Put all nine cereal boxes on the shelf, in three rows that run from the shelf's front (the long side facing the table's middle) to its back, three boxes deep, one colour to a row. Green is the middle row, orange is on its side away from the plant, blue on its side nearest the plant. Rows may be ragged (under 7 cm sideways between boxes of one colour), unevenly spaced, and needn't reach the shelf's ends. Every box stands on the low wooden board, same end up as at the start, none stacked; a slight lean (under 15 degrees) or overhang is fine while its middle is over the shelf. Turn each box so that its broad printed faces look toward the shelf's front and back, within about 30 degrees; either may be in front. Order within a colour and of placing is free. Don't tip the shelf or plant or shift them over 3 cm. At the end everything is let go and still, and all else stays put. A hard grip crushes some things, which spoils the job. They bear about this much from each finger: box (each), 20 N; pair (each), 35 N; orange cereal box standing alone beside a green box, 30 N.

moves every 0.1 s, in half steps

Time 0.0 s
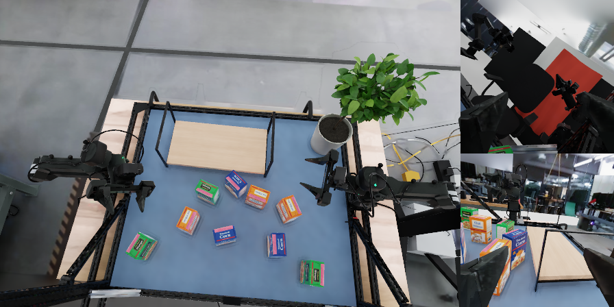C566 R564705325404503528528488595080 L431686285543478412426435480080

R503492494498498496500 L505498508508494503500
R507482491497498492500 L509496515518488504500
R509476487497498490500 L508494519522486504500
R509476489497498490500 L510494519522486504500
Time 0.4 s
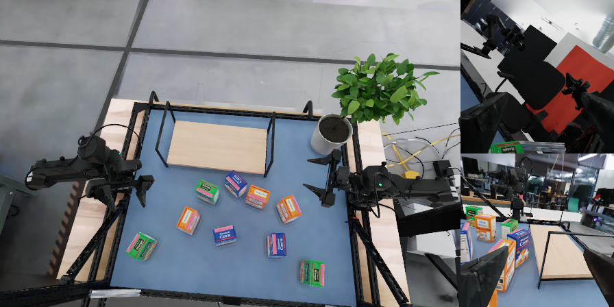C566 R565702323404507527526488596080 L433685287549487414429436469080

R507478489495498488500 L510494519522486504500
R507478487495498490500 L510494519522486504500
R509478487495498490500 L510492521522486504500
R507478489497498490500 L510492521520486504500
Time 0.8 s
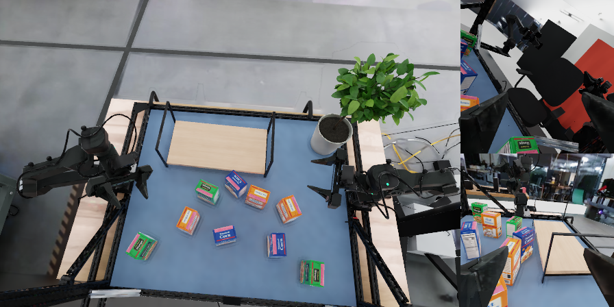C566 R567697320404516524523490597080 L436683292559503419437440451080

R507478489497498488500 L508494519520486504500
R507478489497498488500 L508494519522486504500
R509478487495496490500 L510494519522484506500
R509476487495498490500 L512494521522484504500
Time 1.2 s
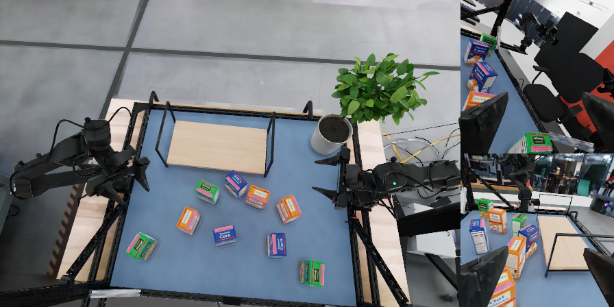C566 R569692318405524521519491598080 L437682296567517427444446437080

R507478487495498490500 L510494521522486506500
R507478489497498490500 L510494521522486504500
R507480489497498488500 L510492519522486504500
R509476487497496488500 L512492521522484504500
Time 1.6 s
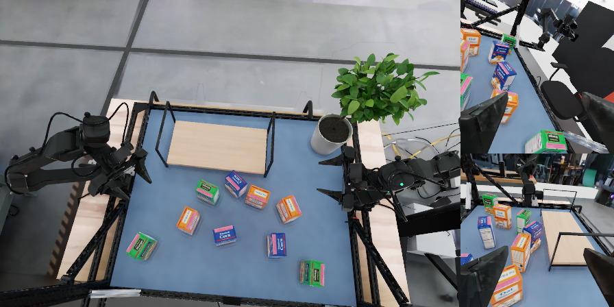C566 R571688316407531519517492598080 L439681300572527436452453426080

R509476487495498490500 L510496521522484506500
R507478487495498490500 L510496521522484506500
R507478487497496490500 L510494521522486506500
R507478489497498488500 L510492523522486504500
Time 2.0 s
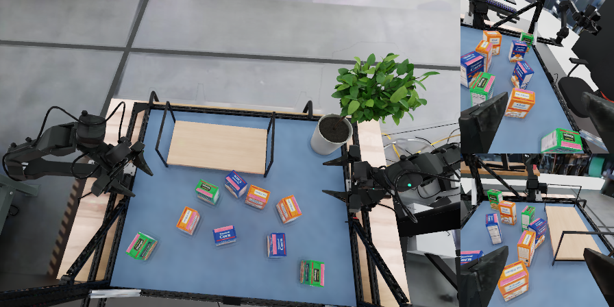C566 R573683313410540516514494599080 L442680304577540451464465414080

R507478487495498488500 L508494521520486504500
R509480489495498490500 L510494521520486504500
R505486492499498494500 L507496515514490503500
R505488492499498494500 L505496512512492503500
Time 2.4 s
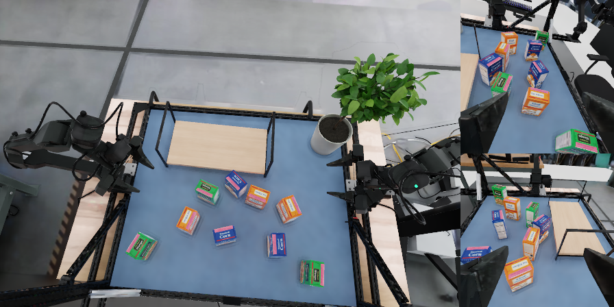C566 R574680311412546513512496599080 L443679308580547462471474408080

R505486492497498494500 L505496512514490503500
R505486492497498494500 L507494513514490503500
R502482496497498492500 L503486508516490503500
R500476498497498490500 L500476504518488504500
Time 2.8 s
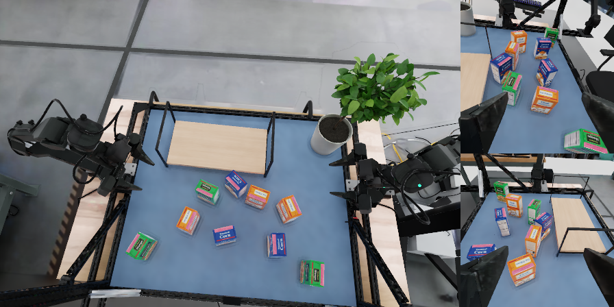C566 R575676310414551511511497599080 L444677310580553472478483404080

R500472500497498488500 L500472504522486504500
R500472498497496488500 L500470504522484504500
R500472500497496490500 L500472504522484506500
R500472500497496490500 L500470504522484504500
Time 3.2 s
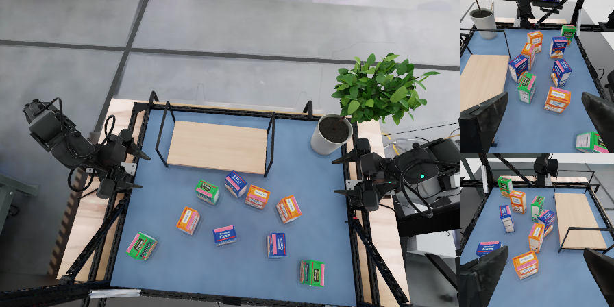C566 R575670309418557507509499600080 L444672310581558489489497401080

R500484500499500494500 L500480502512490503500
R500494498 L500492502
hold
hold
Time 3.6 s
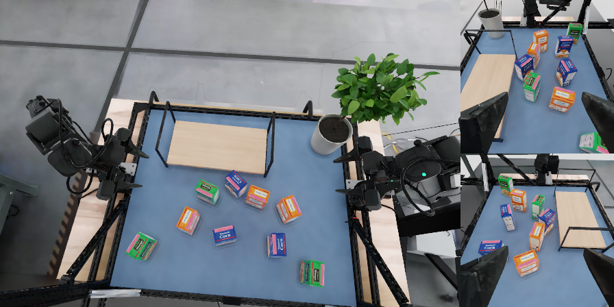C566 R575669309419559507508499600080 L444670311580560494492500400080

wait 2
L502500496502502500500
L511506491506504505500
L522510480509508509500
L537516471513512513500
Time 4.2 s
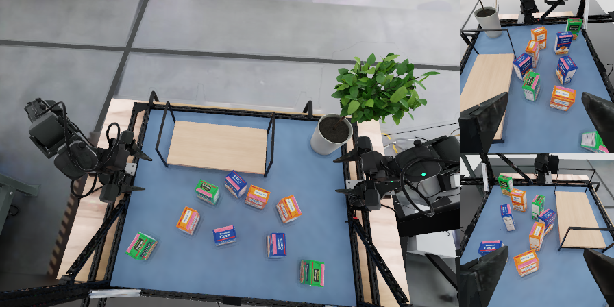C566 R575669309419559507508499600080 L447671308577563494489505401080

L549520466515516515500
L561528465515518517500
L573536466514522519500
L587544469512526521500
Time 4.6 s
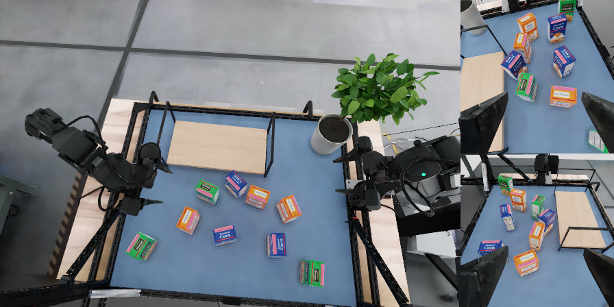C566 R575669309419559507508499600080 L461679301567574492474513404080

L596550480510526521500
L603558491506528521500
L606564505504530518500
L607568517501530514500
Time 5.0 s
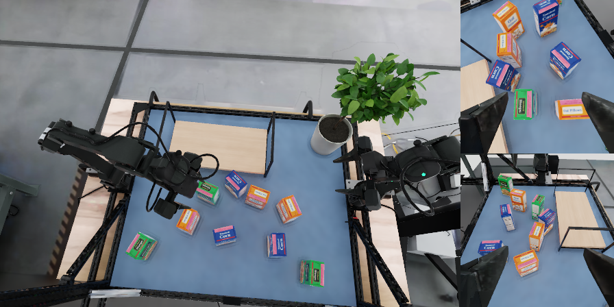C566 R575669309419559507509499600080 L481691301553583483455511412080

L604572529497530510500
L599572541494528505500
L590572552490526503500
L578568555490524501500
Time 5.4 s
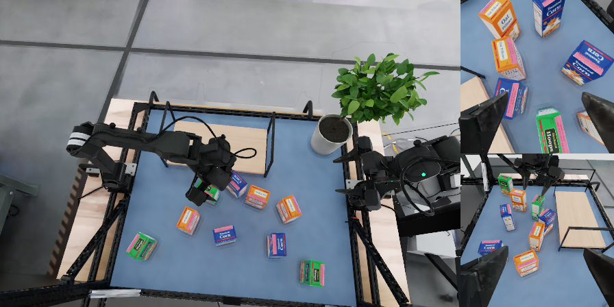C566 R575669309419559507509499600080 L500706310545584470439504421080

L565560558490520497500
L551554555490518495500
L540546548491514493500
L527532534495510494500
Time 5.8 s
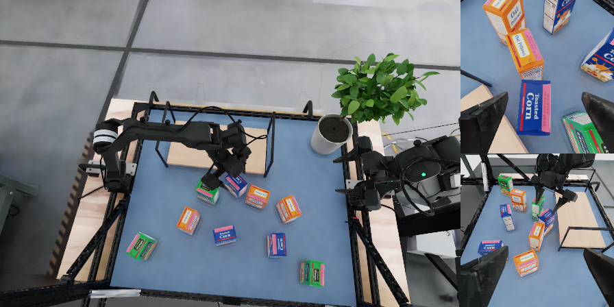C566 R575669309419559507509499600080 L509717320544580459431501428080

L516520519496506496500
L507508509
hold
hold
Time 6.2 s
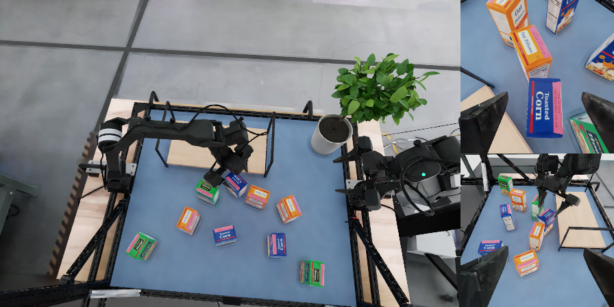C566 R575669309419559507509499600080 L511718322544579458430501429080

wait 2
L500510498500502500494
L500524500500504500494
L498528498500504502487
L498528500500502502487
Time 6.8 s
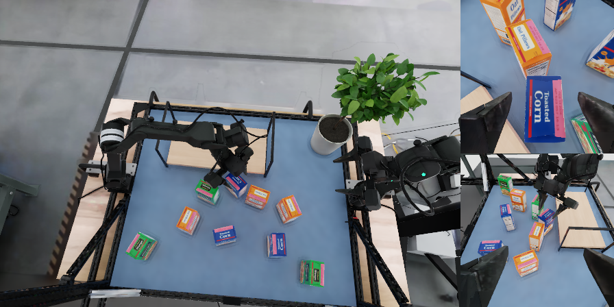C566 R575669309419559508509499600080 L511722321543579457428501430068

L500528500502500500490
L500532500
L500530500
L500530500
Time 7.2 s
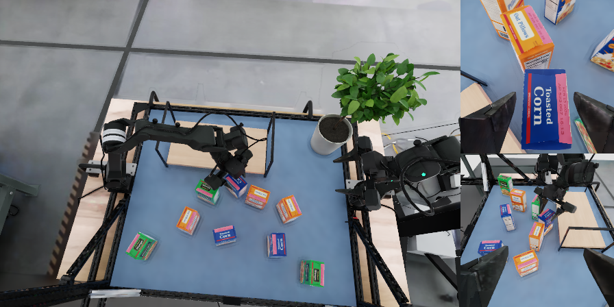C566 R575669309419559508509499600080 L511728321543579457428501430062

L500524500498500502494
L500518500500500502494
L500510500500500500487
L498506500500500500487
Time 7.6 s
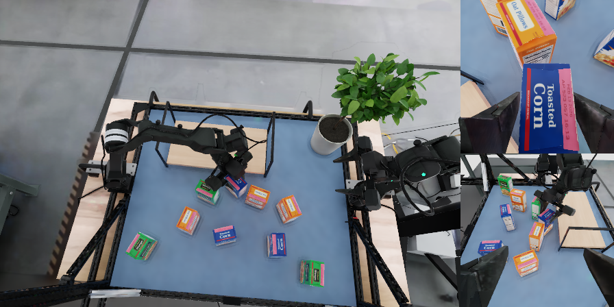C566 R575669309419559508509499600080 L511731321543579457428501430050

L498502500500500500487
L500500500500500500489
L498488500500500500492
L498476500500500500494
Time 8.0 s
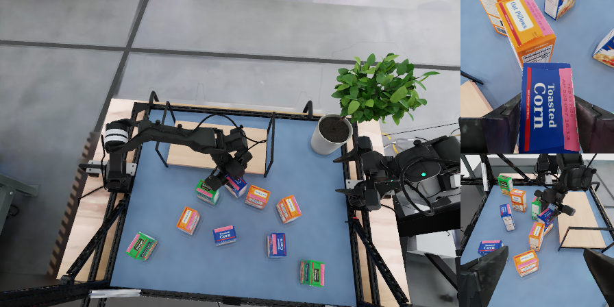C566 R575669309419559508509499600080 L511730321543579457428501430042

L500468500500500500495
L502474500500500500495
L500474500
L498472500500500500506
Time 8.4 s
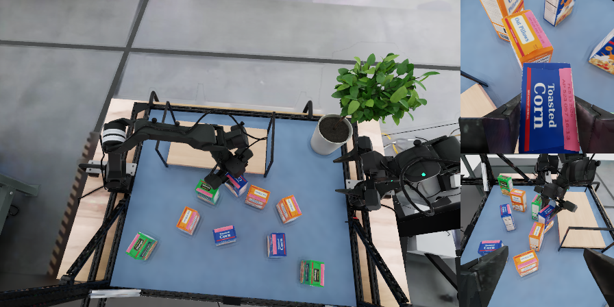C566 R575669309419559508509499600080 L511725321543580457428501430041

L500468500
L498468500
L500470500
L500468500
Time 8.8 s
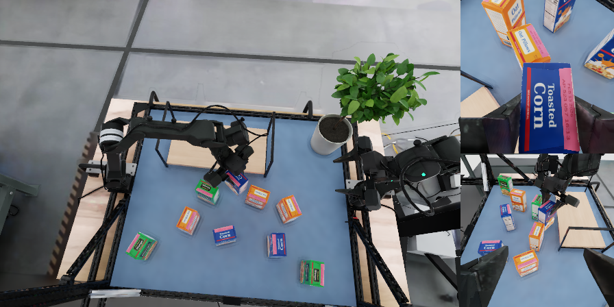C566 R575669309419559508509499600080 L511719321543579457428501430041

L500476500
L500488500
hold
hold
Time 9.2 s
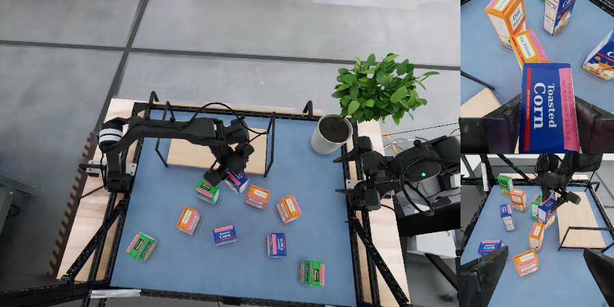C566 R575669309419559508509499600080 L511716321543579457428501430041

hold
L508498525500492500500
L524496588500468500500
L539490672500440500500
L534490730500422500500
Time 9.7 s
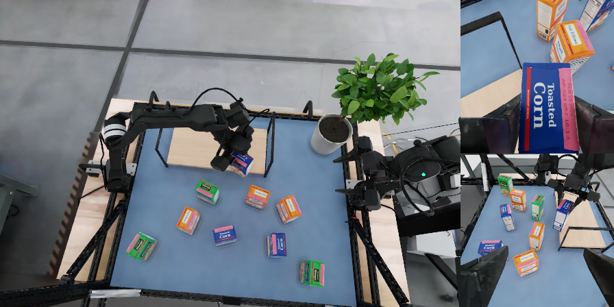C566 R575669309419559508509499600080 L515715338551579466443501418041

L515488748500418500500
L493488718500428498500
L486490643498452498500
L491498559498480500500
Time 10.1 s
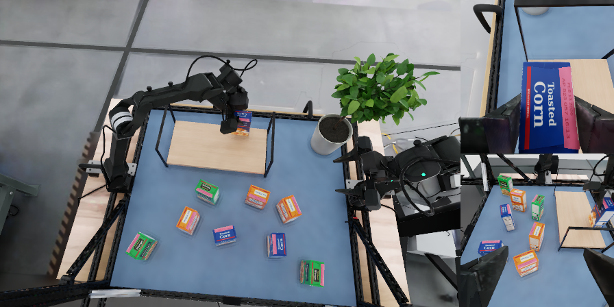C566 R575669309419559508509499600080 L515714381561579495490501401041

L499500510
L500500498
hold
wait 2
L500512500
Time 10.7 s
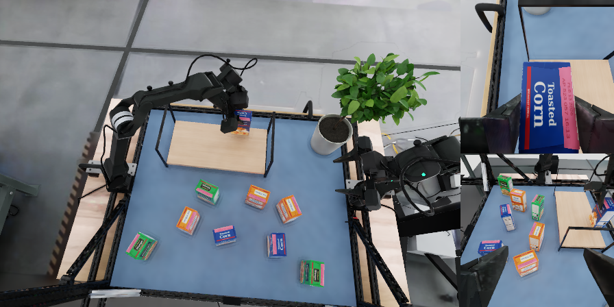C566 R575669309419559508509499600080 L515714381561579494490501401041

L502524502
L502520500
L500516500
L500514500
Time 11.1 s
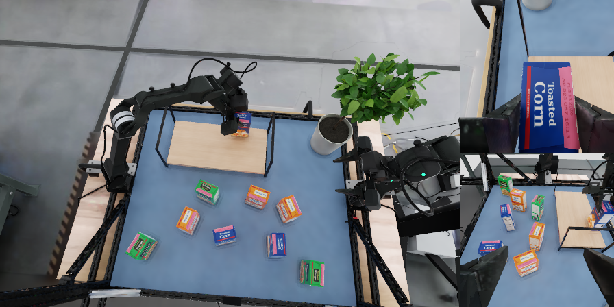C566 R575669309419559508509499600080 L515718381560579494490501400041

L500516500
L500510500
L500508500
L500506500
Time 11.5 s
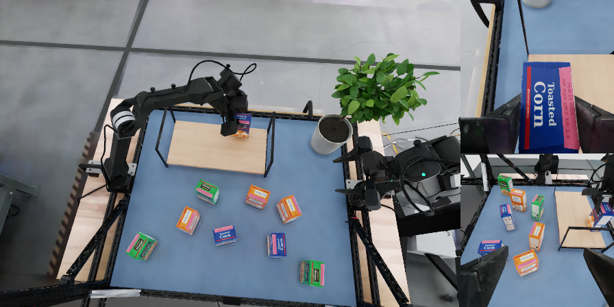C566 R575669309419559508509499600080 L515720381561579495490501400041

L500502502500500498514
L500500500500500498513
L500486500500500500509
L500474500
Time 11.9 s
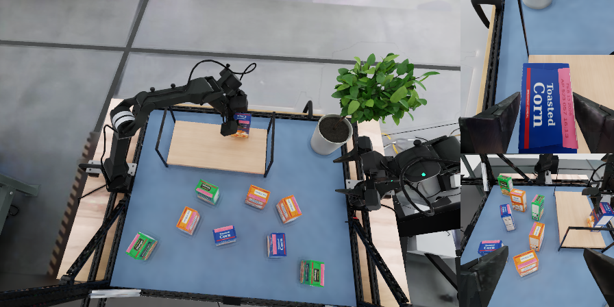C566 R575669309419559508509499600080 L515719381561579495490501400053

L500470500
L500470500
L500470500
L500468498500500498508
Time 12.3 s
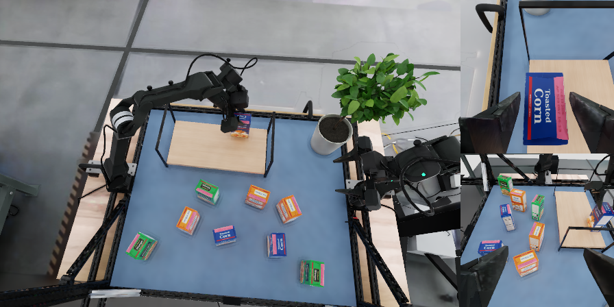C566 R575669309419559508509499600080 L516713381561579494490501401054

L500472500500500500508
L500470500500500500505
L500468500
L498474498
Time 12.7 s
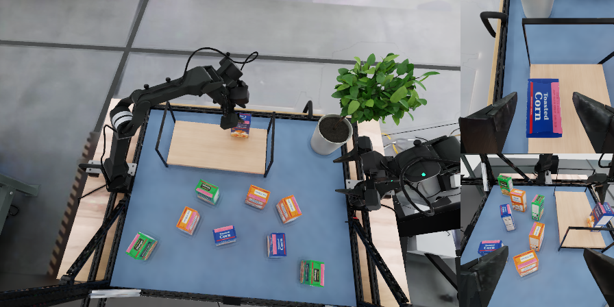C566 R575669309419559508509499600080 L515706381561579495490501401060

L500470500
L502472498
L500484500
L500494498
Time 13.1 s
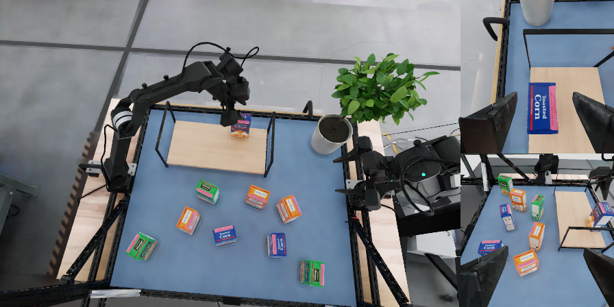C566 R575669309419559508509499600080 L515702381561579494490501401060

hold
hold
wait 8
L502504482500502502500
L498516430497506512500
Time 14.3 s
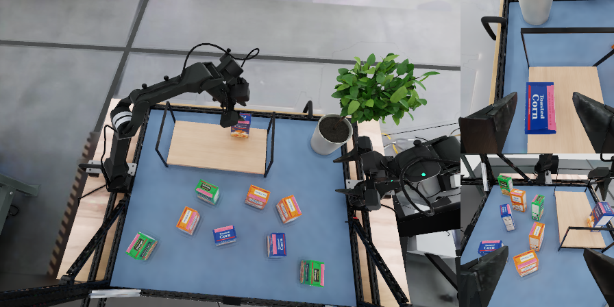C566 R575669309419559508509499600080 L515703378560580494489501401060

L488534362496510524500
L464546312495514534500
L436552292499518540500
L405554297506520543500
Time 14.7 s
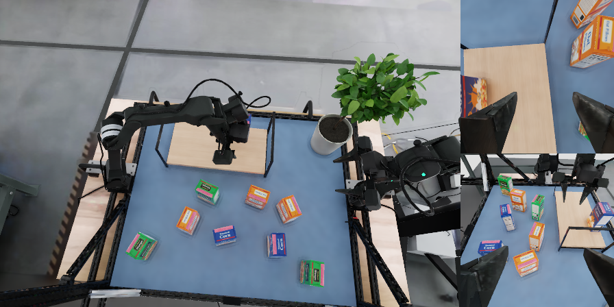C566 R575669309419559508509499600080 L509710346542590487480496402060

L387552320513520539500
L384546359515518533500
L400534405516516525500
L436520448511510515500
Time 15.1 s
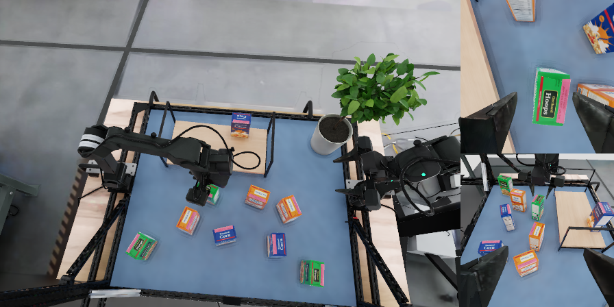C566 R575669309419559508509499600080 L485718315517598493467499406060

L473508482506502505500
L494502497
hold
hold
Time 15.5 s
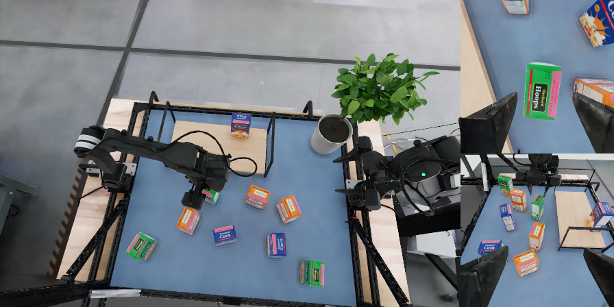C566 R575669309419559508509499600080 L483719314516599495466501406060

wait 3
L500512504500510502500
L500524504500518500500
L498524504500518500500
L498524500500508500500
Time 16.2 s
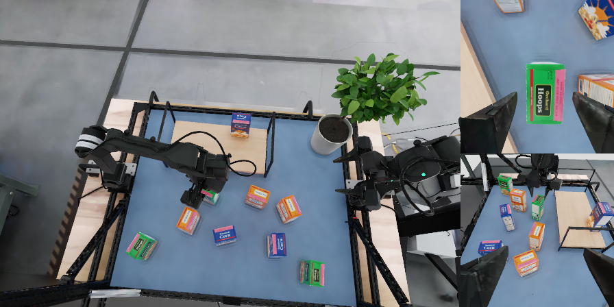C566 R575669309419559508509499600080 L483722315516599494458501409060

L498526500
L500530500
L500528500
L500530500
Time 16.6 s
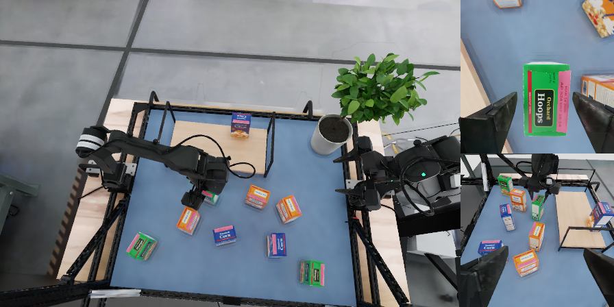C566 R575669309419559508509499600080 L483728315516599493458501409060

L500524500500500502494
L500518500500500500494
L500508500500500500487
L500506500500500500487
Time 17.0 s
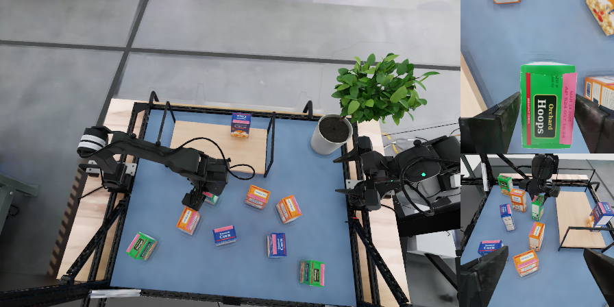C566 R575669309419559508509499600080 L483731315515599493458501409049

L500500500500500500487
L500500500500500500491
L500488500500500500494
L500476500
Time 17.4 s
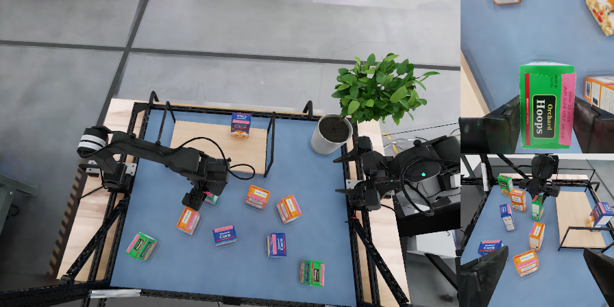C566 R575669309419559508509499600080 L483731315515599493458501409040

L500468500
L500474500
L498476500500500500506
L498472500
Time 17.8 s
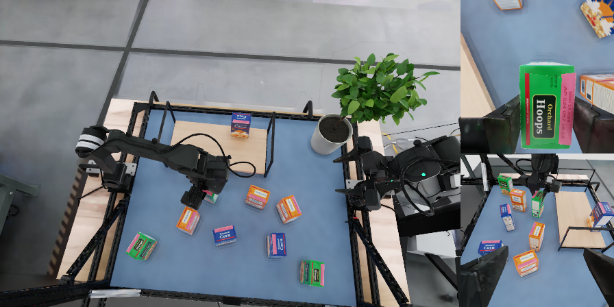C566 R575669309419559508509499600080 L483725315515599493458501409040

L500468500
L500468500
L500468500
L500470498
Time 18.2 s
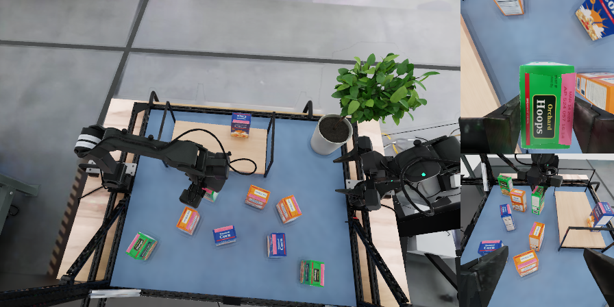C566 R575669309419559508509499600080 L483718315515599493458501409040

L502476498
L500488500
hold
hold
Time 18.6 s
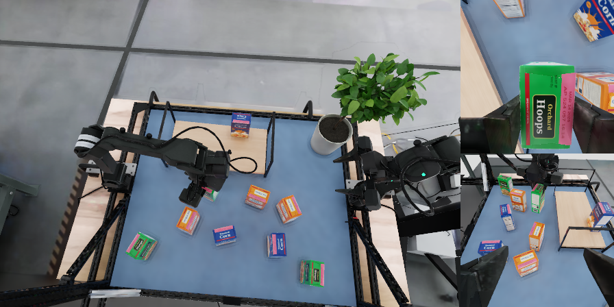C566 R575669309419559508509499600080 L483716315516599493458501409040

hold
L507498513500498500500
L522496550500490500500
L538492598500482500500
L542488640500474500500
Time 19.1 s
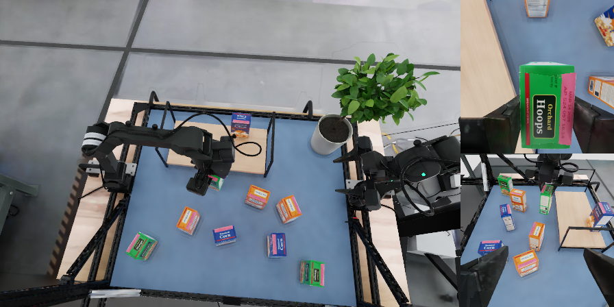C566 R575669309419559508509499600080 L488715328516599495466501406040

L534490668500470500500
L518492680500470500500
L503494671500474500500
L492496640502478500500
